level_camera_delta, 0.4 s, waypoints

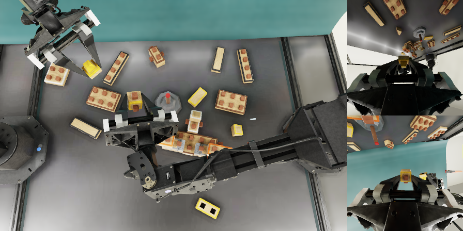R -84 488 185, -26 37 89, -96 -20 -19, 30. L -184 453 255, 44 81 -40, 73 -6 68, 30. Camera 704, 1 96 29, 100 -1 0

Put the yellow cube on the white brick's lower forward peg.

R500515492519489480470 L573482445500547488470
